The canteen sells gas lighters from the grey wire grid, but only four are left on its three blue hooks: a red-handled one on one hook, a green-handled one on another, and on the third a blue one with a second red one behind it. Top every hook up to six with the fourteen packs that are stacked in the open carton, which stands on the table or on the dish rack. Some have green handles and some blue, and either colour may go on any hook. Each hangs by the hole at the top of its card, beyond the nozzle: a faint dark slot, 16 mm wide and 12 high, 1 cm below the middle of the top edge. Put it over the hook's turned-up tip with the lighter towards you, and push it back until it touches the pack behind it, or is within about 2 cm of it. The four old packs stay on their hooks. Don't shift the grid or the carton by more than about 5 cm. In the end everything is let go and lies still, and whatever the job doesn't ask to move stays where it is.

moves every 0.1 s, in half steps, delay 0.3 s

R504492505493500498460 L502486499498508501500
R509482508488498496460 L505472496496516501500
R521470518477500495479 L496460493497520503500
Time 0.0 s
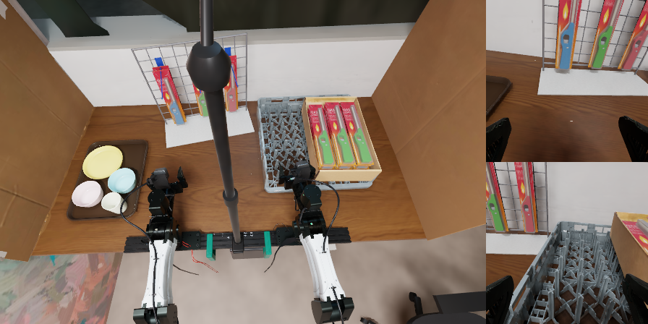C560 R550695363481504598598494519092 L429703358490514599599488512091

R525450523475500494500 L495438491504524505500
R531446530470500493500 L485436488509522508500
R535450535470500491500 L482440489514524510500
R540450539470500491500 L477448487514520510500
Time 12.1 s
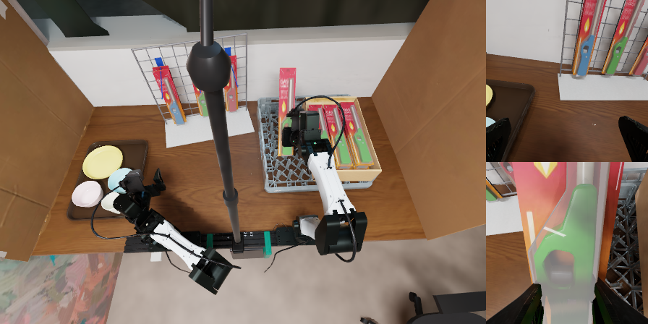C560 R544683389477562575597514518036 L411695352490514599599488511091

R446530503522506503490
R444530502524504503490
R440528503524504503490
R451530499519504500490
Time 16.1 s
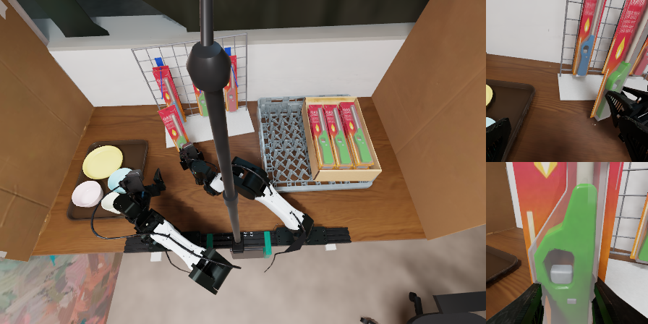C560 R435712395446493584584499554036 L411695352490514599599488511091

R492486501
R492486501
R492484501
R494488500
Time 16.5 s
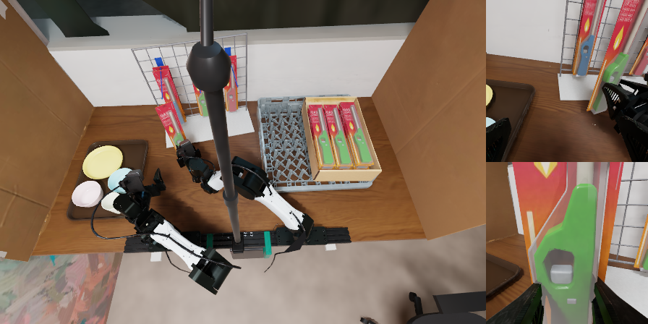C560 R433709396446491584584500554036 L411695352490514599599488511091

R497494499
hold
hold
hold
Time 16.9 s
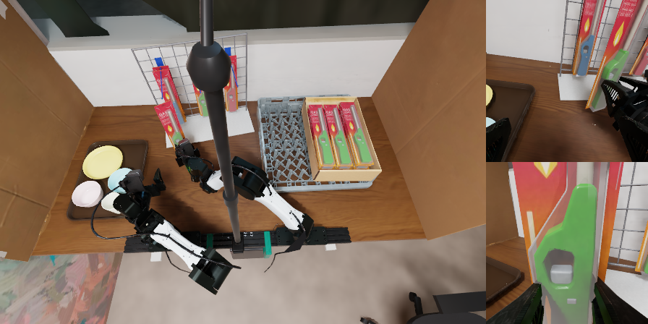C560 R432707396447489584584500554036 L411695352490514599599488511091

hold
hold
hold
R491498518
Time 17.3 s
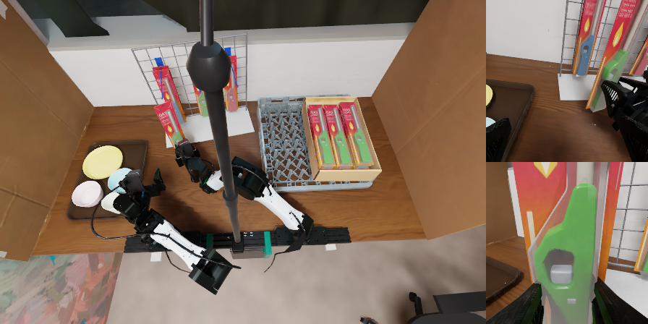C560 R432707396447489584585499553036 L411695352490514599599488511091

R483498537
R484504547501500502490
R491510549499502503490
R500512538497500499490
R504510524499500496490
R501502510
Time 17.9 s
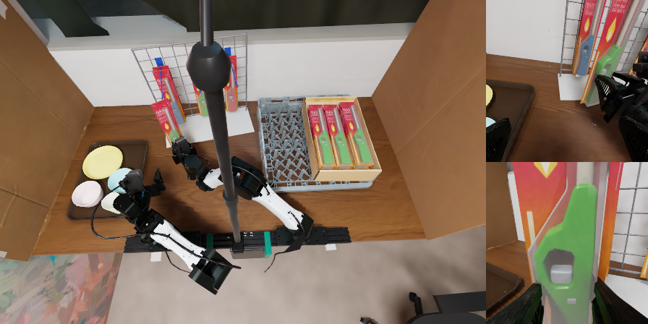C560 R428706400448487584585500553036 L411695352490514599599488511091

R500500506
R502504506
R502504506
R502504506
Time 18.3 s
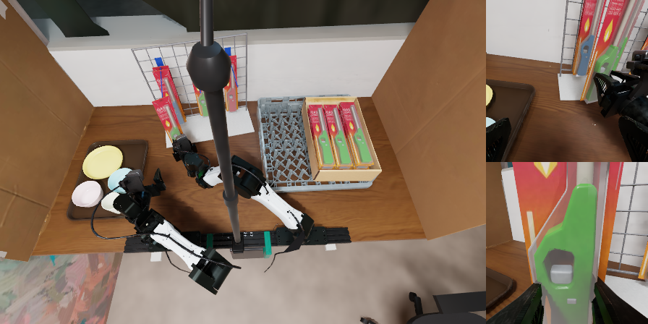C560 R428707403449488585586500551036 L411695352490514599599488511091

R502504506
R501502504
hold
R496502514499498503490
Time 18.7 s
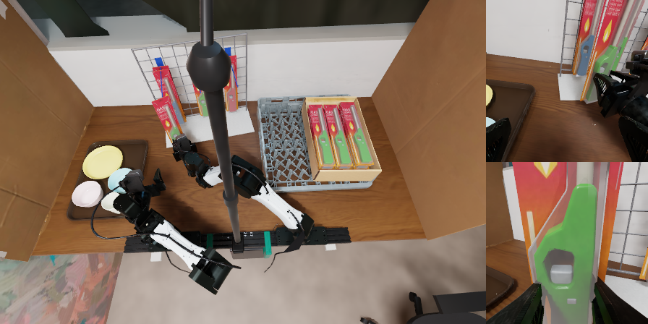C560 R428707403448488585585500552036 L411695352490514599599488511091

R490502528497498505490
R489504544
R489506548
R488504552
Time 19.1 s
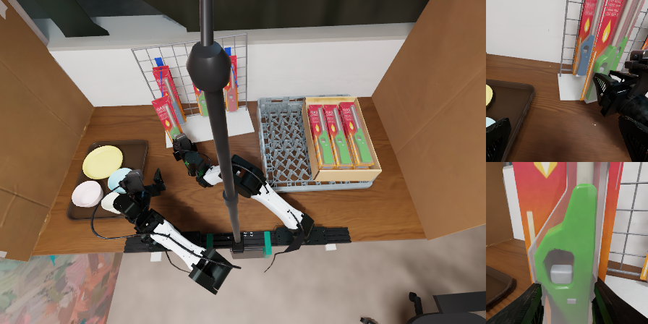C560 R428707405448489584585499553036 L411695352490514599599488511091

R485498558499496504490
R483494563500496506490
R484494566500496506490
R483496564
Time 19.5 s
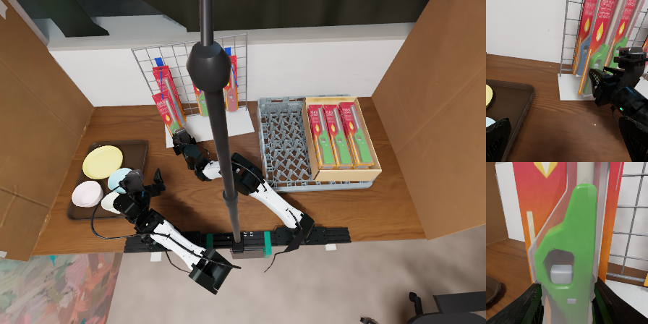C560 R426709413448490585585499552036 L411695352490514599599488511091

R485498556
R489496535
R490496527499498504490
R489494525
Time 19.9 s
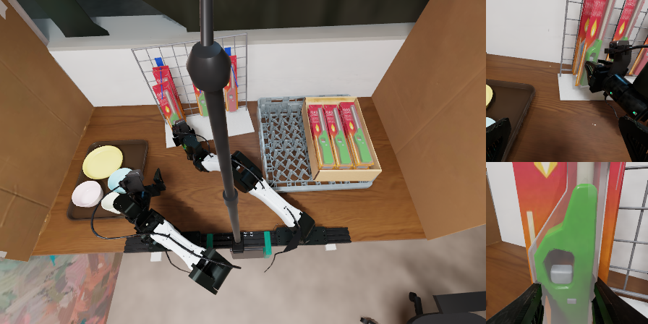C560 R424709426448489584585499553036 L411695352490514599599488511091

R491494524
R496496525
R497500522
R497500518
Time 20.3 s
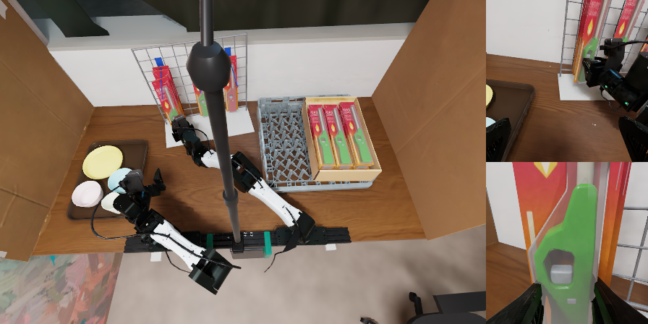C560 R422710431447490584585499553036 L411695352490514599599488511091

R497500511
R497498509499502504490
R497498511
R501496508501502502490
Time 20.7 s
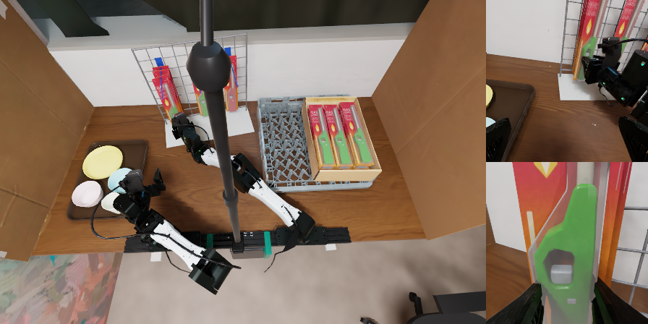C560 R421710435447489584585499553036 L411695352490514599599488511091

R504494505
R503492503
R503492501
R503492501
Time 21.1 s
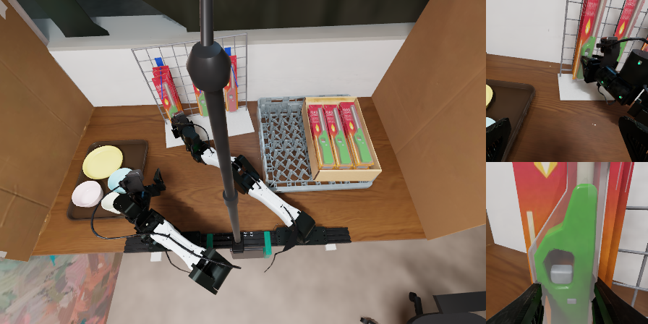C560 R421710436447489584585499553036 L411695352490514599599488511091

R503492501
R503492501
R503492501
R503492501
R503492501
R503492501
R503492501
R501494502
R500494500
R500492500
R501494502
R500494500
R500494500
R500494500
R500494500
R500494500
R500494500
R500494500
R500494500
R500494500
R500496500
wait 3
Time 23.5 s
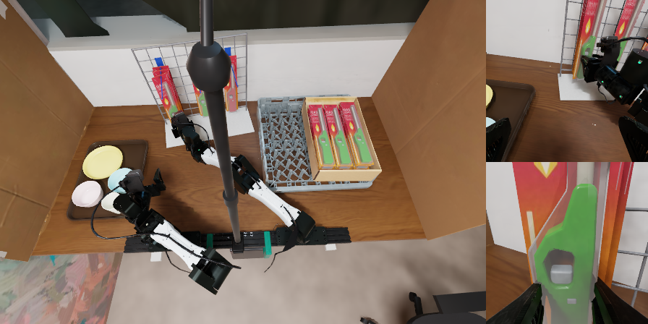C560 R421710436447489584585499553036 L411695352490514599599488511091

R500498500500500500515
R500500500500500500515
R500498500500500500513
hold
hold
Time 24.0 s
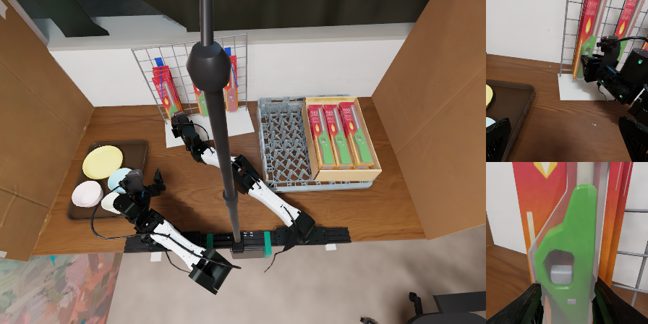C560 R421709436447489584585500553043 L411695352490514599599488511091

hold
R497462478504500505500
R494420458507500508500
R507432445504500507500
R515454436
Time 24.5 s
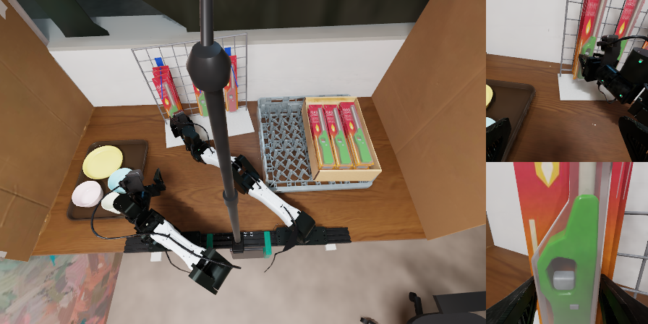C560 R421709436447488584585500553049 L411695352490514599599488511091

R527498430496498499500
R541540432488498496500
R530546452487498494500
R542530469490500495500
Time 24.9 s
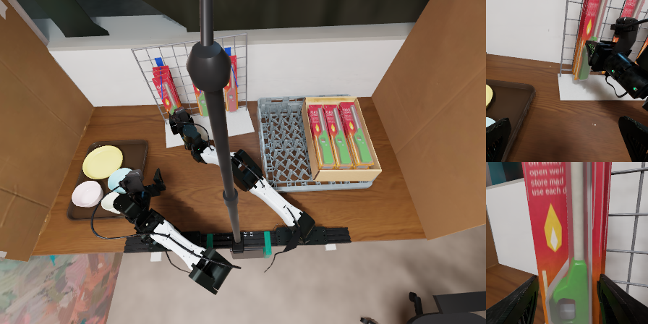C560 R425696430450480584585503552049 L411695352490514599599488511091

R559512474491502497500
R579504478491504497500
R558500485493504498500
R564502483491502497500
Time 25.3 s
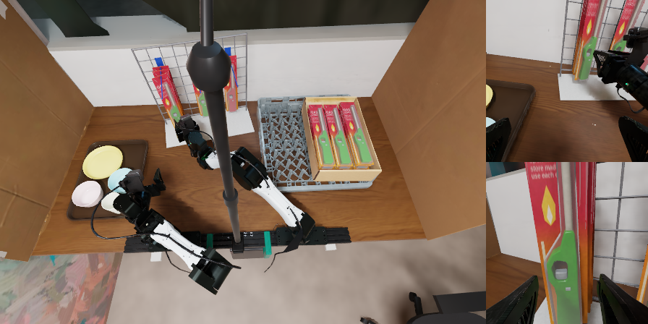C560 R432701423449486585586504552049 L411695352490514599599488511091

R571514472485500494500
R580514463483498493500
R584506466483498493500
R585508470482498491500
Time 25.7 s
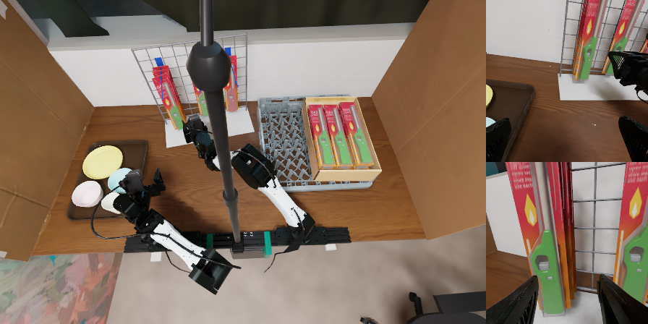C560 R442700420451490587587505549049 L411695352490514599599488511091

R583518470479496488500
R557524475484496490500
R557522475485496492500
R566526470482496491500
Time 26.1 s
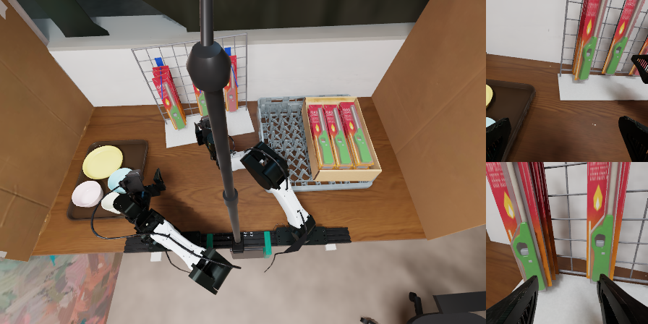C560 R457698416453500588588506547049 L411695352490514599599488511091

R580522469480496490500
R559512476485496494500
R557512475487496494500
R564524470482496491500
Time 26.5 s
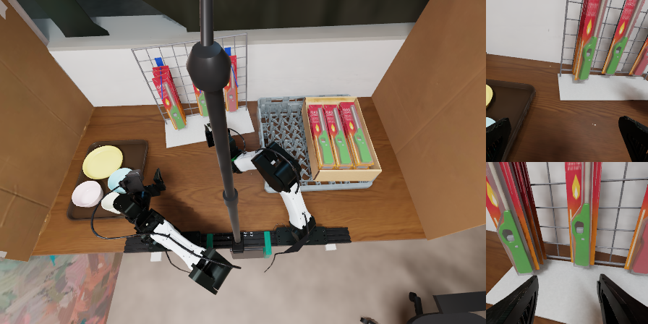C560 R468699414455509589589506545049 L411695352490514599599488511091

R580528467479496488500
R559518474485496492500
R556516473487496494500
R561526469482496489500
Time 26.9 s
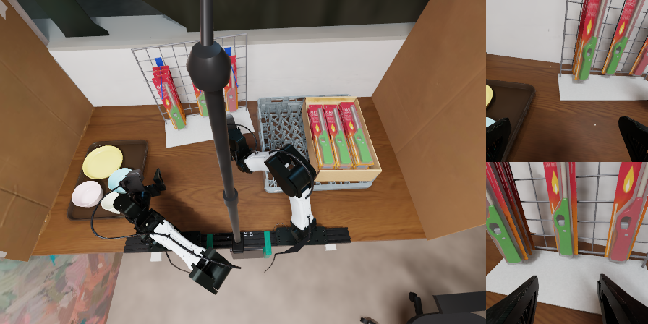C560 R480698412457516589590506543049 L411695352490514599599488511091

R578530468479496486500
R555520475487496492500
R552518472487494492500
R561530467481494487500
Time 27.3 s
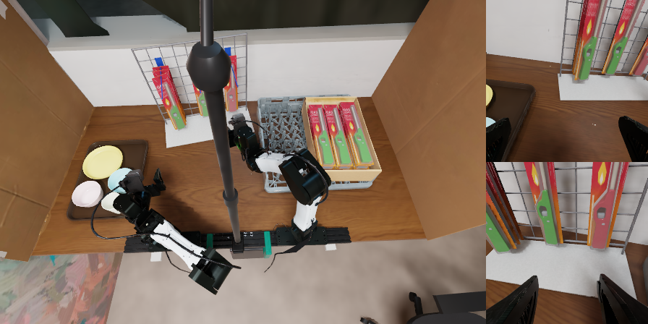C560 R492696410459525588591506541049 L411695352490514599599488511091

R577530466480494485500
R553520474488494489500
R548522474488492489500
R558530470483492487500
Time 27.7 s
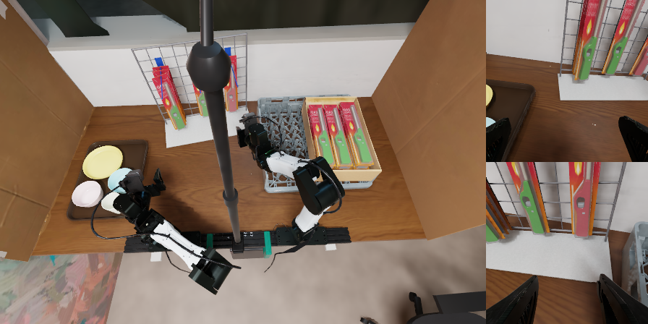C560 R503695407462532587592506538049 L411695352490514599599488511091

R574526469480494485500
R548520474488492489500
R539508479491492490500
R548506480488492489500
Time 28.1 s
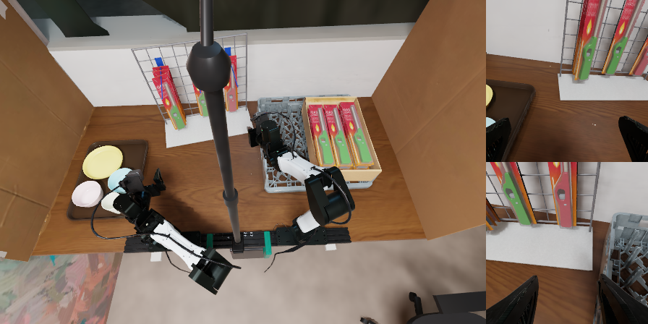C560 R515694405465539585593505536049 L411695352490514599599488511091

R563490487490494489500
R542476494498492494500
R540472495498492494500
R551486487491492490500
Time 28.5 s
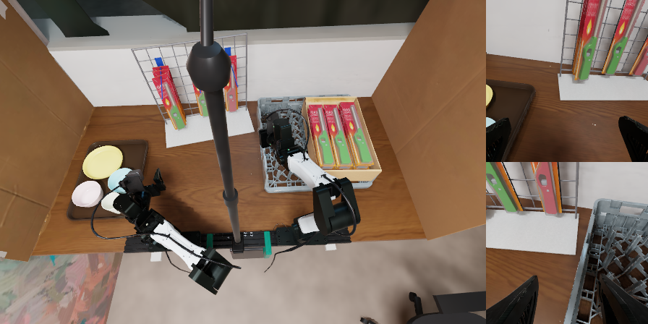C560 R527694402469548582594504533049 L411695352490514599599488511091

R568492488488494489500
R544488494495492491500
R542494494491492492500
R550504492484492490500
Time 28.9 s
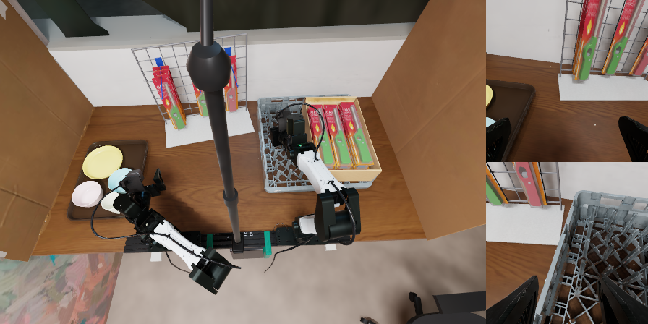C560 R538691401474554580595502530049 L411695352490514599599488511091

R568506494482496489500
R547506501489492491500
R547510503487492492500
R554512499483494493500
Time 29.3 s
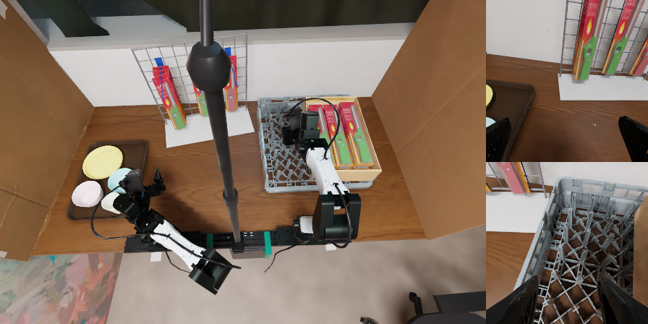C560 R550690399478561576596501526049 L411695352490514599599488511091

R570508500480496492500
R549506503487494494500
R550508504487492494500
R558512502481494494500
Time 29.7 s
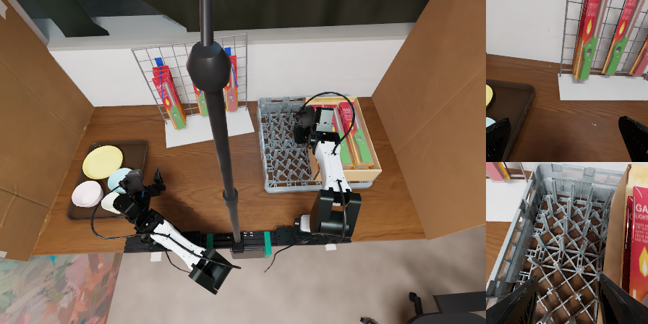C560 R562689397484569571597499523049 L411695352490514599599488511091

R571512506479498492500
R553512508484496495500
R555516507483496493500
R565518504479498492500
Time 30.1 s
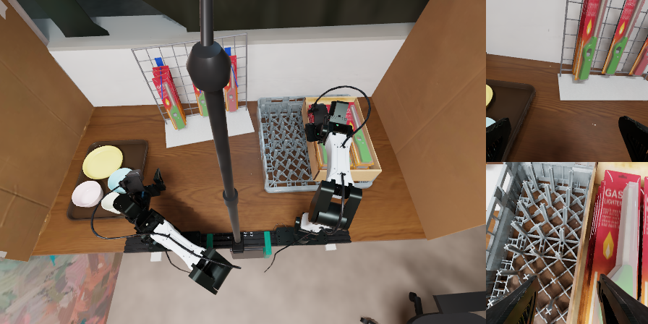C560 R574688396489576564598498519049 L411695352490514599599488511091

R580520505476500491500
R563522506480500492500
R565522506479500492500
R570524502475500494500
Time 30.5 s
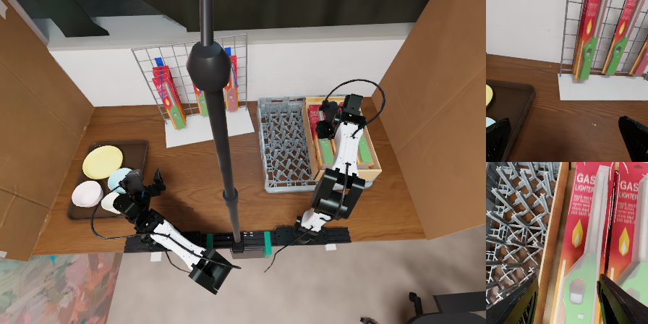C560 R585688396493582557599497516049 L411695352490514599599488511091

R586524505473502494500
R567526505479500494500
R567528505480500496500
R566528503476500497500
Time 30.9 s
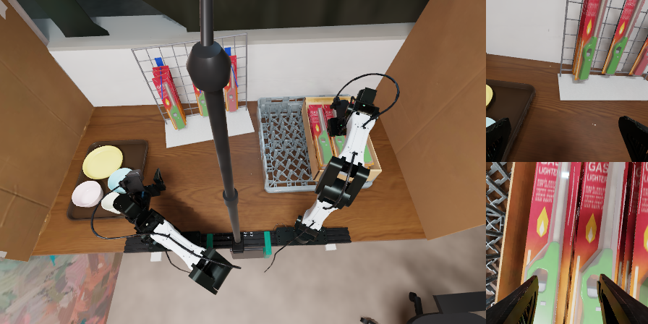C560 R597688396498588547599496512049 L411695352490514599599488511091

R573530505476502497500
R561534505478500499500
R547534503481498500500
R539530504484498501500
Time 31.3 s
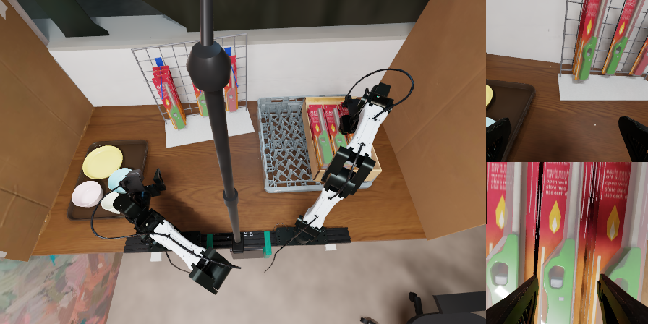C560 R609688396502593537600495508049 L411695352490514599599488511091

R535532505486498503500
R529532505487498504500
R525532504489498504500
R518532504489496504500
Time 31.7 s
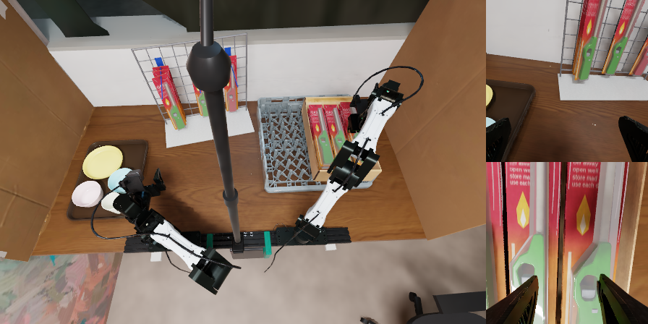C560 R617689396504596529600495505049 L411695352490514599599488511091

R516534503489496506500
R516536503488496508500
R516540503488498508500
R512538504490498508500
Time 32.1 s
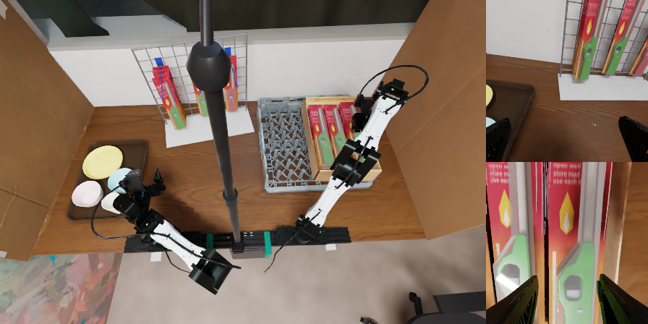C560 R621690396504596526600495503049 L411695352490514599599488511091

R506536504492496507500
R503532503494496506500
R501530504494496506500
R499530503494496506500
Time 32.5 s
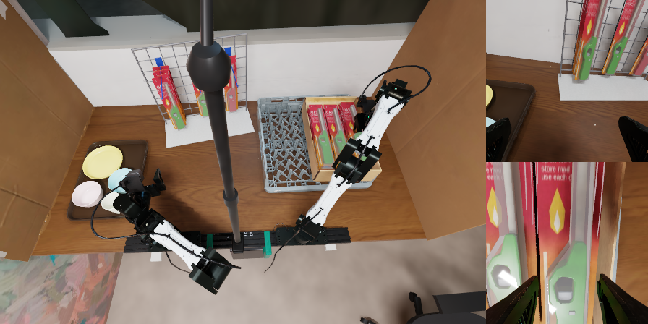C560 R623691396503597523600497502049 L411695352490514599599488511091

R499532503494496506500
R499528503494496506500
R496520501495496504500
R496510501
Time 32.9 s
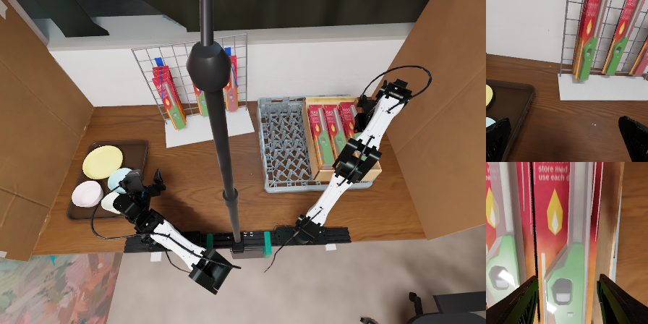C560 R624692396502597523600497502049 L411695352490514599599488511091

hold
hold
hold
R499494490499502503505
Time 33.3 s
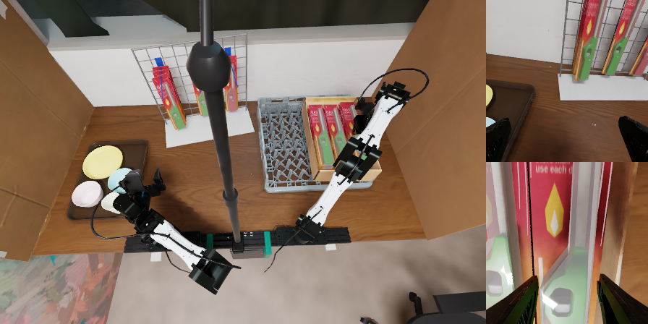C560 R624695396500598520600499504049 L411695352490514599599488511091

R499488479497506503505
R501484472497506503500
R503480472498508501500
R503480482
R499480490
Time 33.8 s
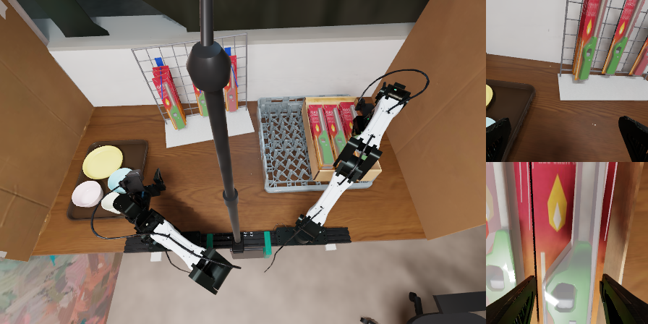C560 R623695394499598517600501504054 L411695352490514599599488511091

R497480491
R497480491
R497480491
R497482491
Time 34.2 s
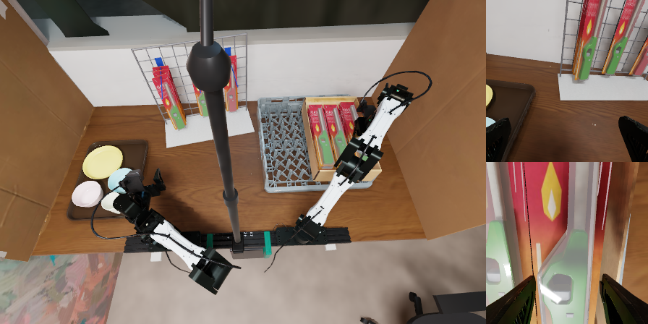C560 R624695392498599516600502502054 L411695352490514599599488511091

R499488492
R500496494
R501524496497502503500
R499546498495500504500
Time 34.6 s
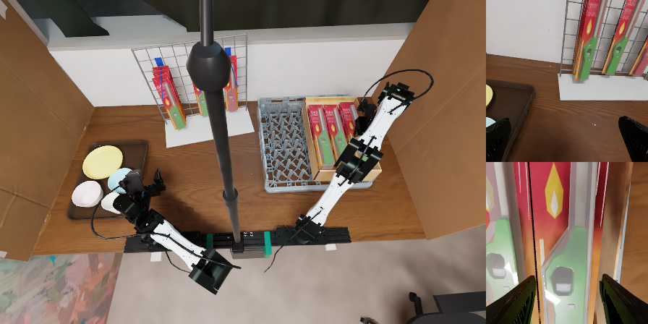C560 R624693392499598518600500502054 L411695352490514599599488511091

R500548500
R500536500
R501516502
R501516504
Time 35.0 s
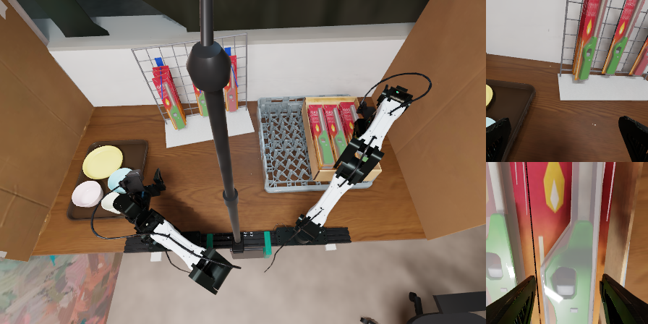C560 R623697391498599516600502501054 L411695352490514599599488511091

R501508504500500500500
R501498504
R501498504500500500488
R504498505502500499489
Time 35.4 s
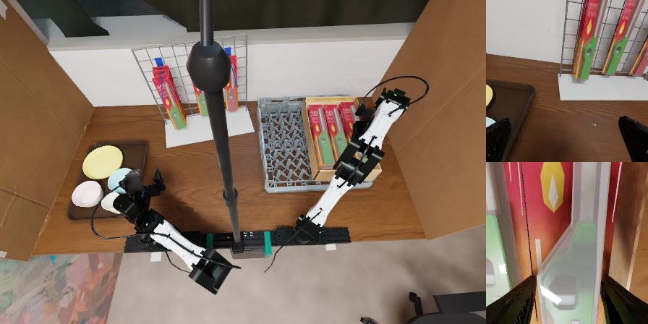C560 R623699391498599517600502501054 L411695352490514599599488511091

R504498507501500497494
R502498506
R502498506
R501498504
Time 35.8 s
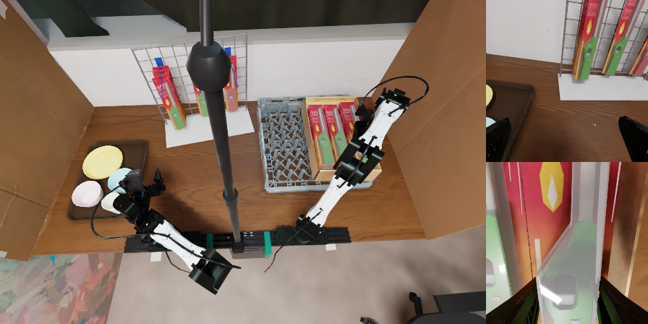C560 R623699390498599516600501501043 L411695352490514599599488511091

R502498506502498499460
R502498506502498499460
R501498504502498499465
R501498504502498499465
R501498504502498499465
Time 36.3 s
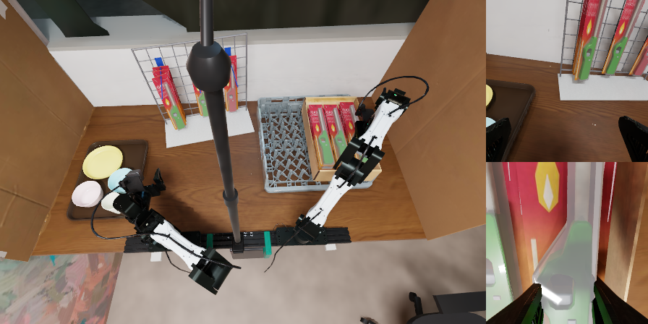C560 R623699390499599516600501500036 L411695352490514599599488511091

R501506508497500505490
R500514513493500511490
R469486508504500513490
R435462501517498513490
R417446483524500515490
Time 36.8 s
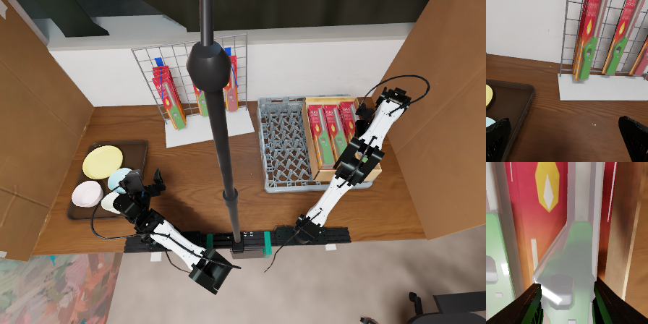C560 R623697390498599516600502500036 L411695352490514599599488511091

R406434476528500514490
R409440473528502514490
R410464469525504517490
R408482465523504520490
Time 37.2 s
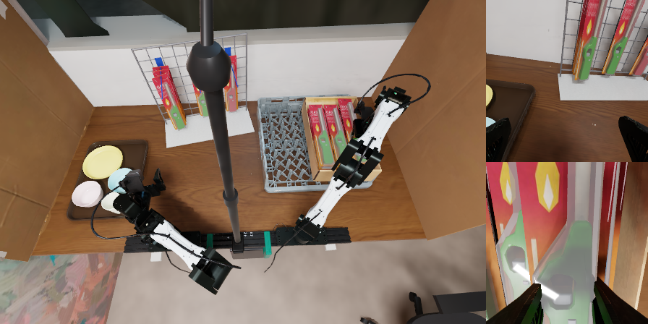C560 R617692389494597522600506501036 L411695352490514599599488511091

R405486462521504520490
R430490475516502518490
R429492477516502518490
R426498474518504517490
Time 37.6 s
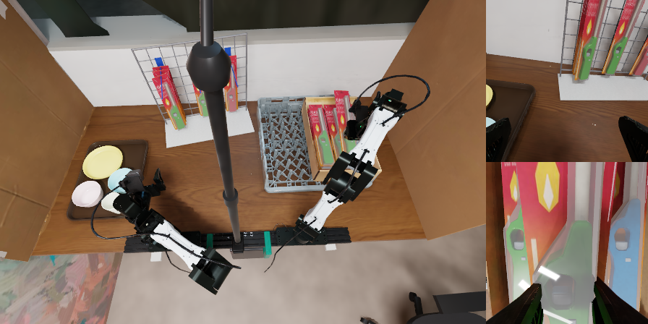C560 R605684383491593536600509500036 L411695352490514599599488511091

R410498463521504518490
R430494473518502515490
R428496473518502517490
R424506473519502519490
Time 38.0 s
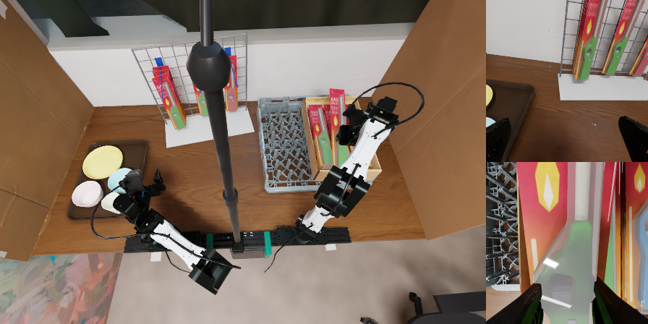C560 R595682378488588546599514500036 L411695352490514599599488511091

R410508463521502520490
R406502464526500521490
R405506466528500520490
R418514475521500520490
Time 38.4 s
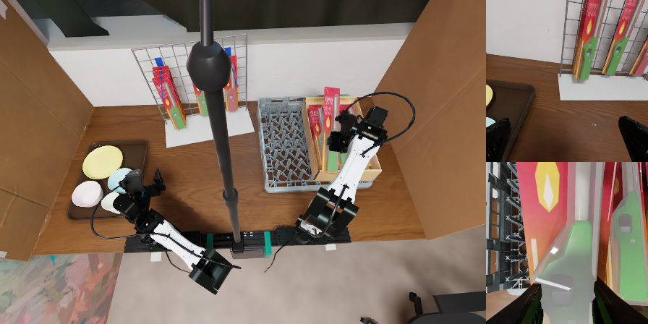C560 R584679373486581557599517500036 L411695352490514599599488511091

R420524480521500520490
R422530488525500519490
R422540492528498516490
R430544500530500513490
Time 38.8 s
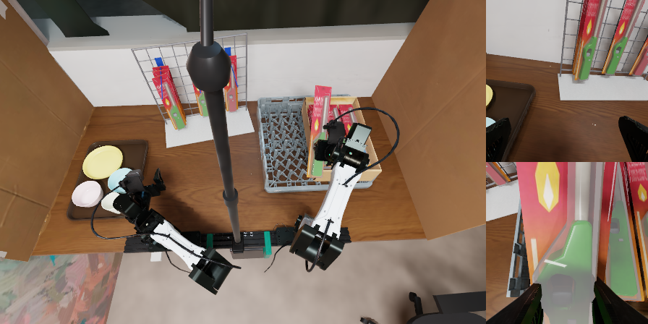C560 R571677369483568572598519505036 L411695352490514599599488511091

R439550512530502509490
R446554520529504505490
R447558526526506502490
R451556531525508500490
